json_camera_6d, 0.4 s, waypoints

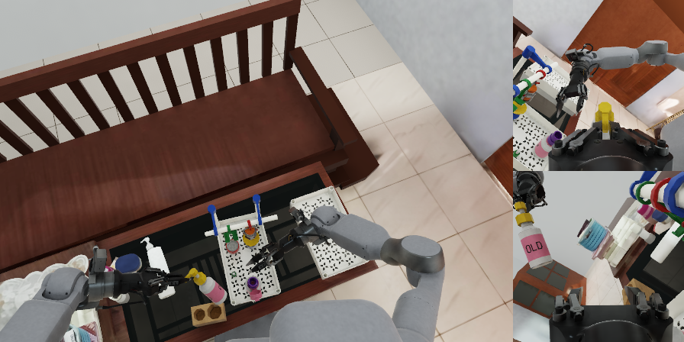R -20 317 1208, -85 53 -8, -16 -11 98, 61. L -190 293 1004, 91 5 41, 38 31 -87, 9. Camera 1461, -1 -44 -90
{"right": {"position": [-0.020, 0.317, 1.208], "rotation": [-0.507, -0.843, -0.179, -0.162, -0.110, 0.981], "gripper": 0.061}, "left": {"position": [-0.190, 0.293, 1.004], "rotation": [0.167, -0.950, -0.263, 0.379, 0.308, -0.873], "gripper": 0.009}}

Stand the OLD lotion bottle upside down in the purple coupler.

{"right": {"position": [-0.025, 0.313, 1.197], "rotation": [-0.395, -0.915, 0.084, -0.071, 0.122, 0.990], "gripper": 0.062}, "left": {"position": [-0.200, 0.274, 1.005], "rotation": [-0.062, -0.996, -0.070, 0.378, 0.042, -0.925], "gripper": 0.000}}
